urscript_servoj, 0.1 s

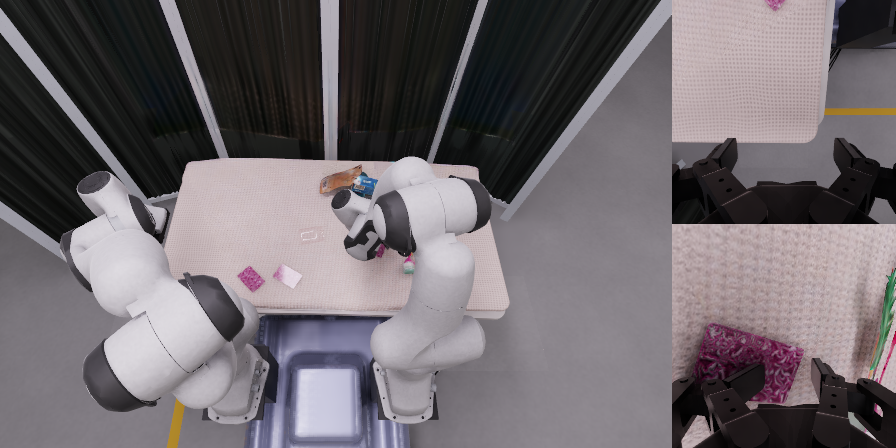R joints 6 18 8 -144 -50 143 14, 404 -202 17, -2 -44 -90, 0 -90 44, 44. L joints 38 -30 0 -157 0 127 83, 280 471 237, 0 0 -100, -100 -1 0, 85. Camera -194 -38 1204, 50 -1 -86, 0 -100 1
servoj([0.0999, 0.3155, 0.1465, -2.5115, -0.8660, 2.4945, 0.2481]) # right
rq_move(123) # right
servoj([0.6607, -0.5220, 0.0048, -2.7442, 0.0077, 2.2177, 1.4404]) # left
rq_move(0) # left

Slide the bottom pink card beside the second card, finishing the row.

servoj([0.1778, 0.2788, 0.2199, -2.5911, -0.8356, 2.5026, 0.3805]) # right
rq_move(122) # right
